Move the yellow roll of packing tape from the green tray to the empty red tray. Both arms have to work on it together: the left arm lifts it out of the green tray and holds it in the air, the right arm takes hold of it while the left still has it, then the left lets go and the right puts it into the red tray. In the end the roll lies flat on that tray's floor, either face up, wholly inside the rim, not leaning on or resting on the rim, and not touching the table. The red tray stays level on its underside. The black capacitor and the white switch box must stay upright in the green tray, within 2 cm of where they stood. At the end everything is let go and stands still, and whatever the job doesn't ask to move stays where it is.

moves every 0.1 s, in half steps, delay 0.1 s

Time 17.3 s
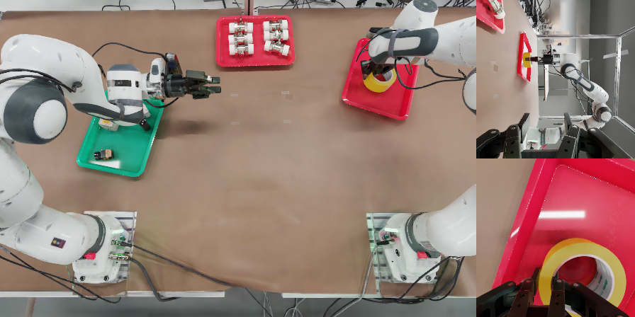C573 R625753414496600499600504501019e629615319 L480705379600500500500400500050e391609310

R522502512501502490490
R521502510501502490490
R523504509501502490490
R523504506501502490490
R520506506500500493490
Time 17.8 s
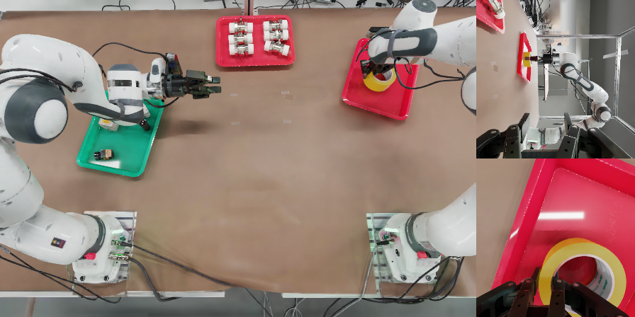C573 R625753415497600500600503500019e629616320 L480705379600500500500400500050e391609310

R512506504
R505506504
R502504503
hold
hold
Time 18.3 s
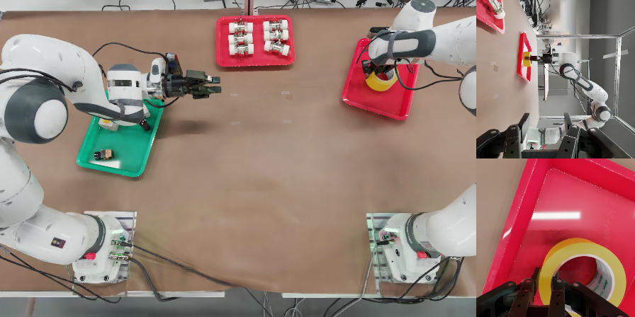C573 R627754416500600500600500500019e629617320 L480705379600500500500400500050e391609310

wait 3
R499502498
R499506498
R499510498
R499514498
R499514498
R500512500
R498510501
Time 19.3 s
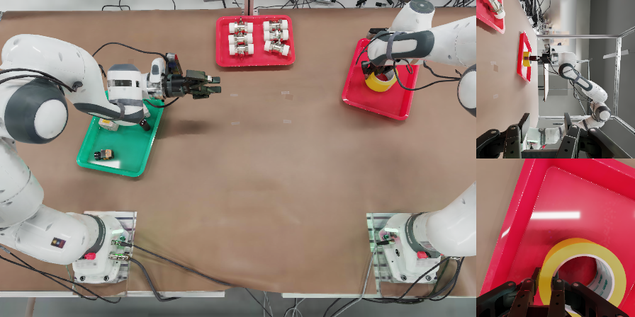C573 R628755415500600499600500501019e628617321 L480705379600500500500400500050e391609310

R498508501
R498504501
R498504501
R498502501500500500532
R498502501500500500532
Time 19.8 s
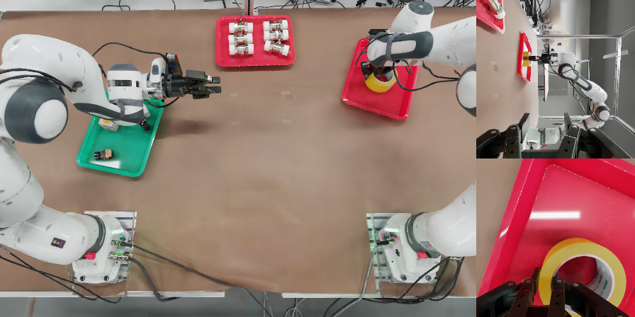C573 R628756415500600499600500501019e628618321 L480705379600500500500400500050e391609310

R498502501500500500532
R498504501500500500521
R499504498500500500509
R499506498
R499506498
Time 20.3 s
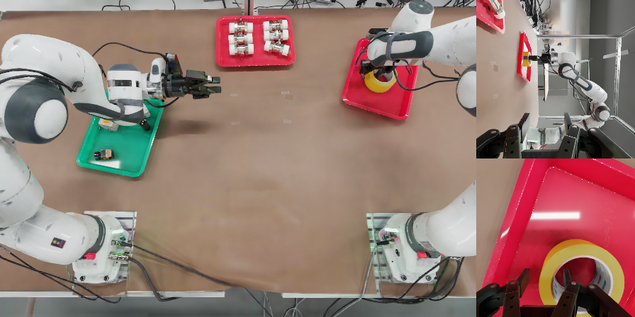C573 R628756416500600500600500501051e628618322 L480705379600500500500400500050e391609310

R499504498
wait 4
R499488498
R499476498
R499446498
R499414498
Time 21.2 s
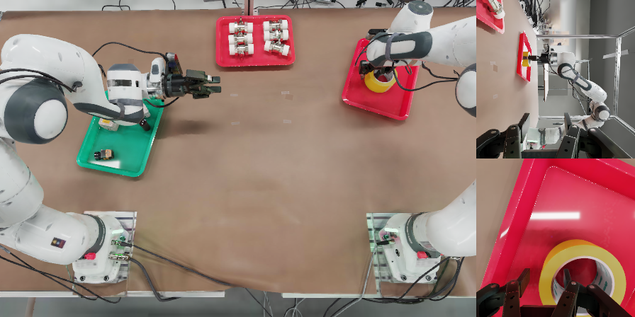C573 R628756417500600500600500501051e629617321 L480705379600500500500400500050e391609310

R500390493
R500374486
R502390482
R503412479
R505448478
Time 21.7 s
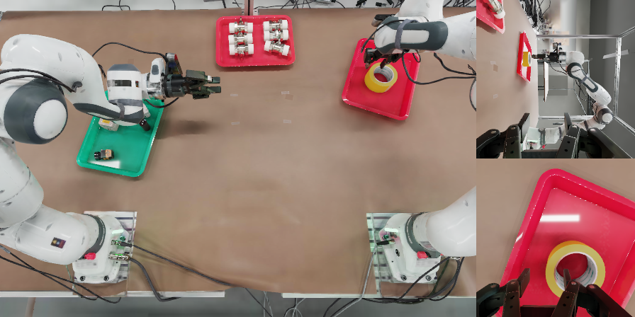C573 R627738418500600502600500501051e630612316 L480705379600500500500400500050e391609310

R505474478
R505490478
R505494478
R506494480
R505492482
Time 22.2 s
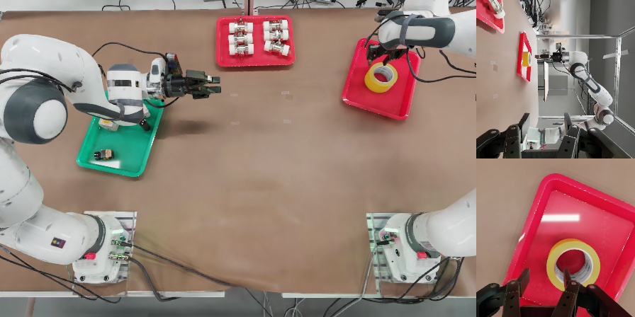C573 R627736418500600501600500501051e630610313 L480705379600500500500400500050e391609310

R503490486
R501490490
R500492493
R501496497
R500500500
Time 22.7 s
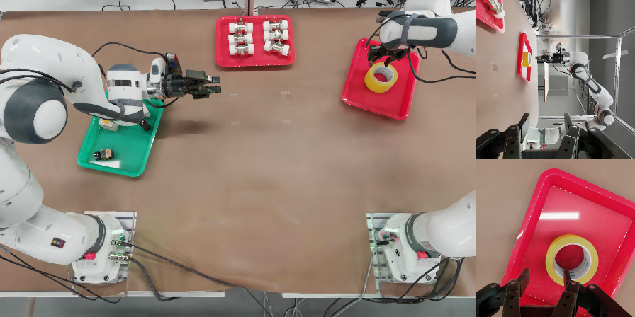C573 R627735416500600499600500501051e630609312 L480705379600500500500400500050e391609310

hold
R499502503
R499502503
R499502503
R499502503
R499502503
R499502503
R499502503
R499502503
R499502503
R499502503
R499502503
R499502503
R499502503
R501502504
R501502504
R501502504
R501502504
R501502504
R501502504
R501502504
R501502504
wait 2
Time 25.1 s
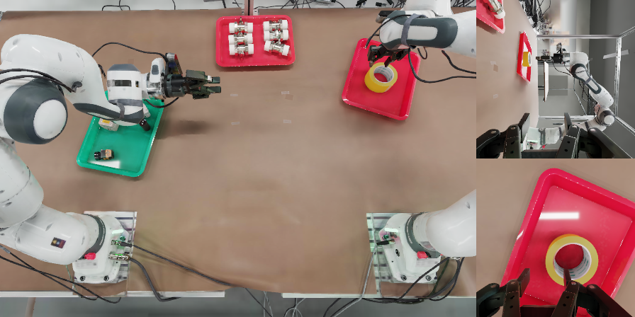C573 R627735416500600499600500501051e630609312 L480705379600500500500400500050e391609310

done
